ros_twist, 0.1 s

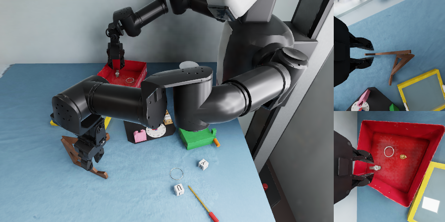R 603 -381 64, 15 -21 -97, 98 15 12, 37. L 573 286 75, 19 -11 -98, -49 -87 0, 24. Camera 315 703 724, -1 -73 -68, -100 1 0

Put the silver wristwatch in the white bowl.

right_twist: {linear: {x: 0.004, y: -0.018, z: -0.020}, angular: {x: -0.10, y: 0.02, z: -0.01}}
right_gripper: {position: 0.038}
left_twist: {linear: {x: 0.000, y: 0.000, z: 0.000}, angular: {x: 0.00, y: 0.00, z: 0.00}}
left_gripper: {position: 0.025}
